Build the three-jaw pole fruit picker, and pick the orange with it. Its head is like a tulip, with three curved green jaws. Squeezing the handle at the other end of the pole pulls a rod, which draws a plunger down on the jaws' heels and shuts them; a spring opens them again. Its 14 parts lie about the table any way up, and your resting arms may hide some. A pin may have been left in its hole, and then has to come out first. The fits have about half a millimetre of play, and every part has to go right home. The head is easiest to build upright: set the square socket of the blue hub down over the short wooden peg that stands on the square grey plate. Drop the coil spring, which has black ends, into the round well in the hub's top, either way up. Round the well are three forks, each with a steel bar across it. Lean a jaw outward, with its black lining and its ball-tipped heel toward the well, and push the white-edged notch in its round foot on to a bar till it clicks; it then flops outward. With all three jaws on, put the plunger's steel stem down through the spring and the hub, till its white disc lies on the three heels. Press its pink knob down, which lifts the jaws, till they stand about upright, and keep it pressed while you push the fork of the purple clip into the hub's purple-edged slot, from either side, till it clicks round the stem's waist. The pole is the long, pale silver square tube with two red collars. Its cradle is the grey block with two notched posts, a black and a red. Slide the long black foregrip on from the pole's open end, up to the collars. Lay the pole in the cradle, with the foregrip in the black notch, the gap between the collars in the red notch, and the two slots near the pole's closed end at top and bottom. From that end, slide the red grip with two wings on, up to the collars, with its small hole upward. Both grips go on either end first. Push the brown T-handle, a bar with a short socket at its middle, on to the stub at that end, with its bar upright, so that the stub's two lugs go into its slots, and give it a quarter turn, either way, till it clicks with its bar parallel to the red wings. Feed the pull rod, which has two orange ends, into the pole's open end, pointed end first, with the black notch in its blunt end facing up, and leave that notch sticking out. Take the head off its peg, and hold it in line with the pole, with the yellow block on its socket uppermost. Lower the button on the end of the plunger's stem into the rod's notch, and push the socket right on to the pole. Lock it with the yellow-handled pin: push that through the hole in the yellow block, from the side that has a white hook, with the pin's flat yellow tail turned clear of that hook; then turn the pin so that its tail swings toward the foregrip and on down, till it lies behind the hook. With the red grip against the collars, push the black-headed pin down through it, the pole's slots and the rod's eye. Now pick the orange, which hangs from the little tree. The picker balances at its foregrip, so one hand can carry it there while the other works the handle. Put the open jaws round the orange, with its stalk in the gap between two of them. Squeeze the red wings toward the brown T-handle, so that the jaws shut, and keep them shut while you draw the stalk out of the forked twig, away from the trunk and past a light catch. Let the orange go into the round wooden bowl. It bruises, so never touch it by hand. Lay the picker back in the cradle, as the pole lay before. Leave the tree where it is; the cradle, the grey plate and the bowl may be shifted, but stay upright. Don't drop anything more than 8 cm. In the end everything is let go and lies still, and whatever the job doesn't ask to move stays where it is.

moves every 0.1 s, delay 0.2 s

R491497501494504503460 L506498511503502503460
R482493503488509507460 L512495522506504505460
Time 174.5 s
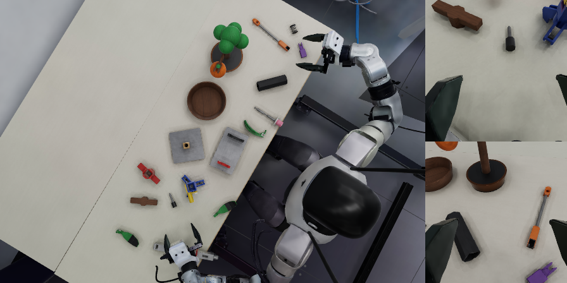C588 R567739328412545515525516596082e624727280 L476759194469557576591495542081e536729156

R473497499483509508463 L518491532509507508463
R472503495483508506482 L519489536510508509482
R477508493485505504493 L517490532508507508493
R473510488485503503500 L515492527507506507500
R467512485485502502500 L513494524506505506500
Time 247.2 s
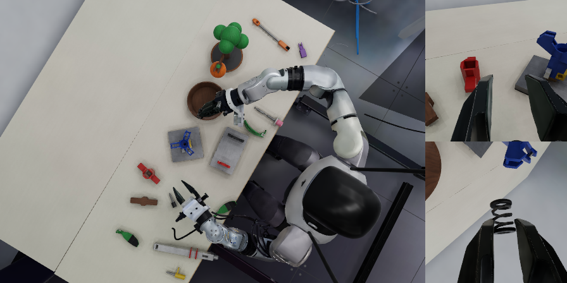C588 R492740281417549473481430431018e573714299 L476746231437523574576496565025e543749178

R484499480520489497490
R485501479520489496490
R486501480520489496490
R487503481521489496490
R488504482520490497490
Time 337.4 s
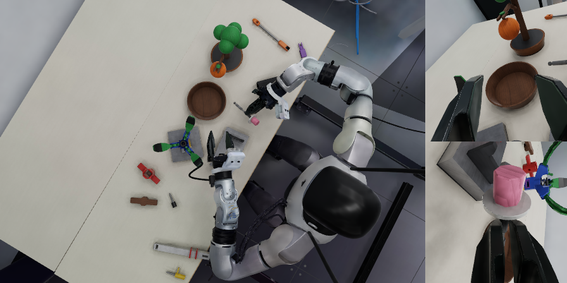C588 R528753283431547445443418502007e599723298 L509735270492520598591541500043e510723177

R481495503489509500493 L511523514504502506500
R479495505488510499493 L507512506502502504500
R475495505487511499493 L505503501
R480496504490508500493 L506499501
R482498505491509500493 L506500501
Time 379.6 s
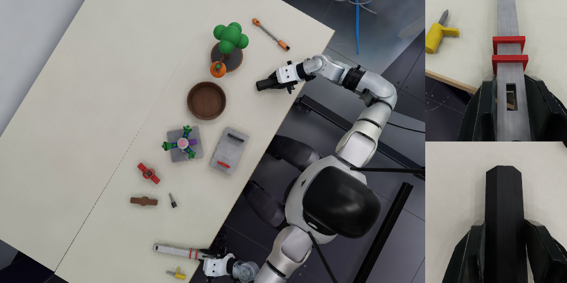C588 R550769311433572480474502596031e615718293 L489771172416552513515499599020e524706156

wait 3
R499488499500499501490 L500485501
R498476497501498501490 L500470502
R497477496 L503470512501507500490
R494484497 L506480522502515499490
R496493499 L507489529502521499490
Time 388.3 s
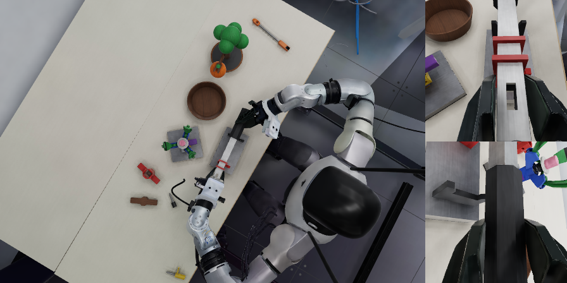C588 R522748273426554460434432532031e603727295 L510748239536552578591498460020e512704166

R499501498
R498501495
R497501494
R497501492
R497500490
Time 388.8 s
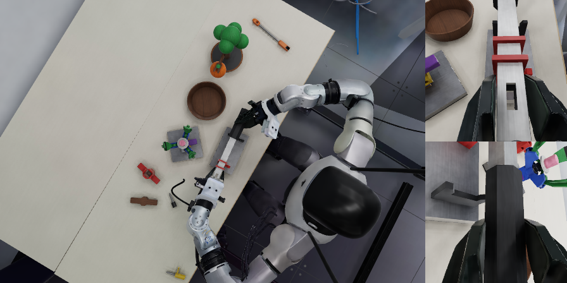C588 R522748273426554460434433533031e602727295 L509748239535552578592498460020e512704166

R498499489 L502499501
R497498487 L503498502
R497497485 L504498502
R497498488 L502499502
R498500490
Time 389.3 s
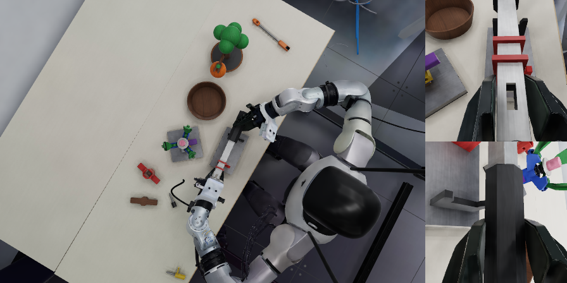C588 R520748271426554461434433533031e600729295 L509748239535552578592498460020e512704166

R497500489
R497499490
R497499490
R497499490
R497500490
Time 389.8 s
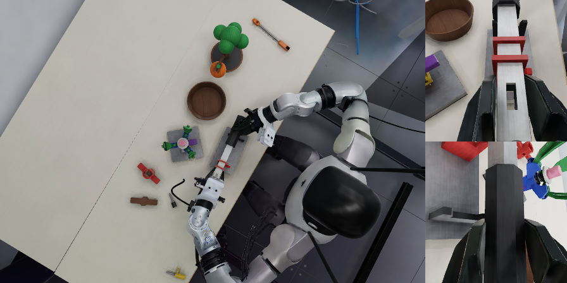C588 R519748268426554461434433533031e598730294 L509748239535552578592498460020e512704166

R497500490
R497499490
R498499491
R498499491
R497499491
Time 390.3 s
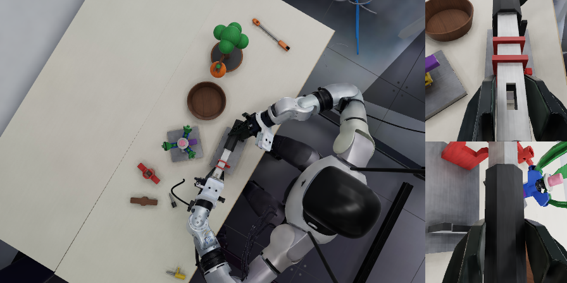C588 R518748264426554460433433533031e596731294 L509748239535552578592498460020e512704167

R497499491
R497499491
R497499490
R497500491
R497499491
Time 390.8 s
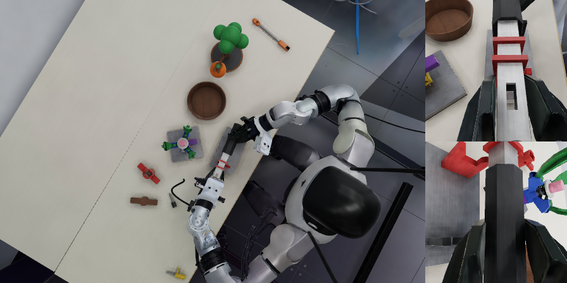C588 R516748261426554460433433533031e594733293 L509748239535552578592498460020e512704167

R497499491
R497499491
R497499491
R497499491
R497499490
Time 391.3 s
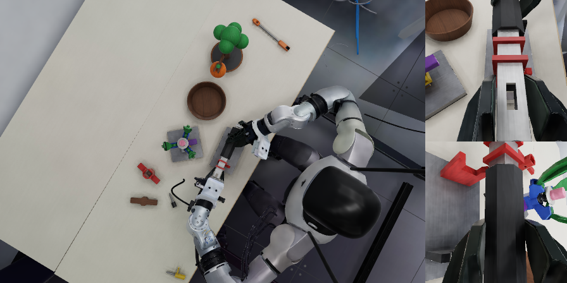C588 R515748259426554460433433533031e591734292 L509748239535552578592498460020e512704167

R497499491
R497499491
R497499491
R498499492
R500499494 L502499501
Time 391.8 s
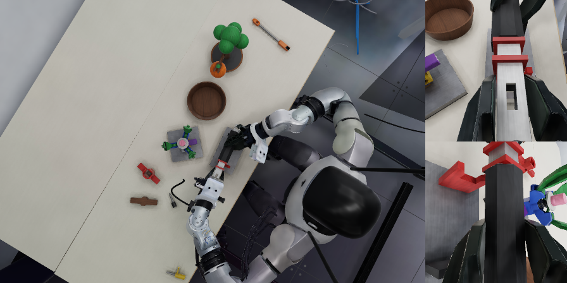C588 R514748256426555461433433533031e588735291 L509748239535552578592498460020e512704166

R500498494 L503498502
R500498494 L503498502
R500498495 L503498502
R500498495 L502498502
R500498495 L502498502
R500498495 L502498502
R501500499500500500490 L502498502
R502501503500501499490 L503498502
R502501501500501499514 L502498502
R501501501500501500513 L502498502
R500500500500500500509
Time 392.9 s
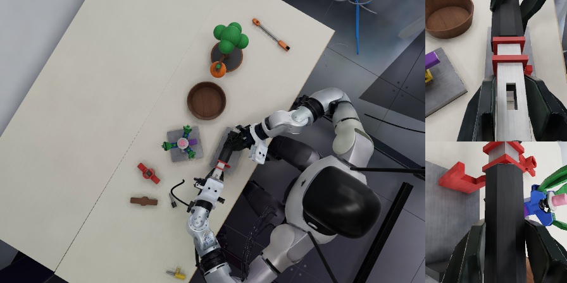C588 R514748256426555462433434534033e588735291 L509748239536552577592497460020e512704166

R501499498 L491504498498496501490
R500499499 L492504498498497501490
L494503499
L498502499
hold
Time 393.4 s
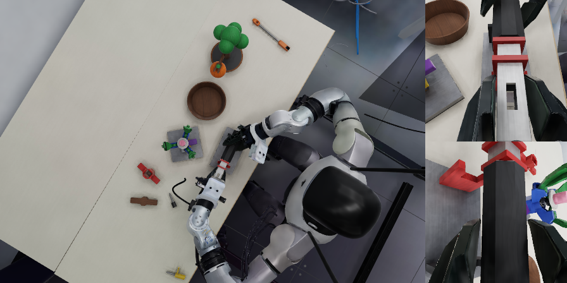C588 R514749256426556462433434534043e588735291 L510747239537551577591497458020e512704167

R509494504
R515490508
R518486507
R511489502
R509491502 L500502500
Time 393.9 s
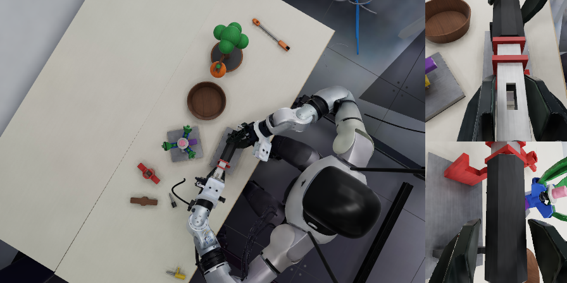C588 R517747259426556463433434534043e591734292 L510747239537551578591497459020e512704167

R509493503 L499503500
R510493503 L499504500
R508493502 L500504500
R507494502 L501505500
R507495502 L501505500
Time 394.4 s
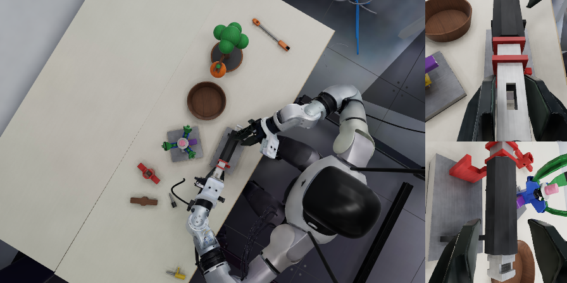C588 R521744260426556462433434534043e596731294 L509748239536552578591498459020e512705167

R508495502 L502505499501500499490
R507495502 L501504499
R504497501e504503497 L501503500
R502499500e502504497 L501502501
L502502500
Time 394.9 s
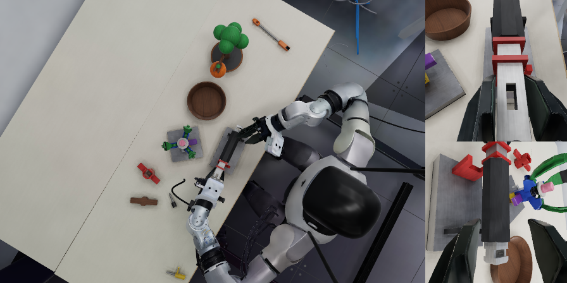C588 R524741261426555462433434534043e599730294 L509749239536551578591498459020e512705167

L502501500
L502501500
hold
hold
hold
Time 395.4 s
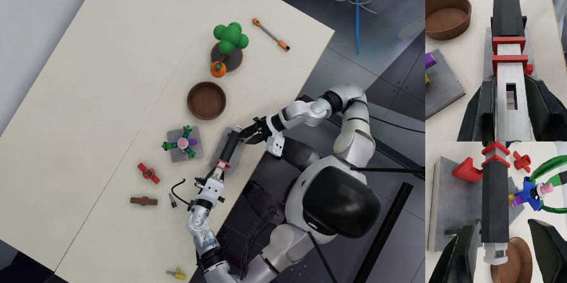C588 R524741261426555461433434534043e599731293 L509750239536551578591498459020e512706167

hold
L503502500501499499490
L504504500
L506505500502499499490
L504504500
L503502500
hold
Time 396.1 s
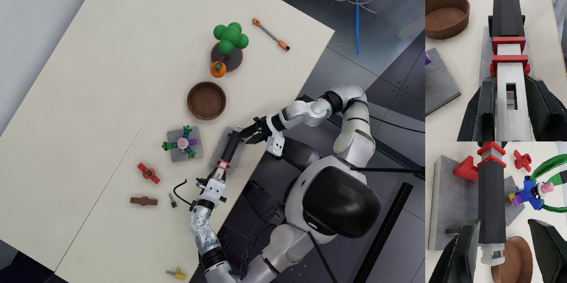C588 R524741261426555461433434534043e599731293 L511751239536549579592497460020e512706167

hold
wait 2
L500500499501500500490
hold
L500501499
L498503499
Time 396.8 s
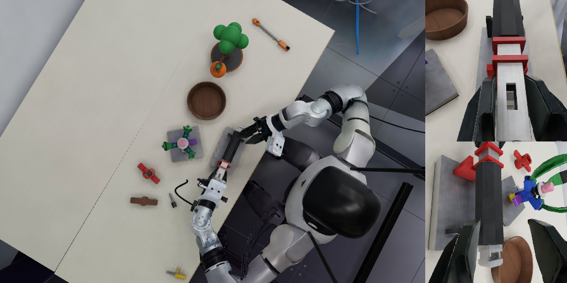C588 R524741261426555461433434534043e599731293 L512751239536548580591498460020e512707166

L499506500
L499508500
L500507500
L499507499
L500508500
